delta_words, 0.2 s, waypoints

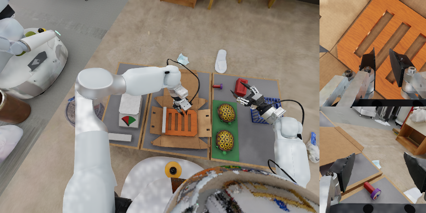R 415 731 396, -56 17 81, 74 -35 58, 65. L 141 861 278, 33 87 -36, -83 9 -56, 20. Camera 1183, -1 93 36, 100 1 0

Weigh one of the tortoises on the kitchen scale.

R right 19 down 15 away 12 tipnear 5 ccw 6 tipright 5 close 12 L right 30 away 2 tipnear 1 ccw 8 tipright 2 close 9
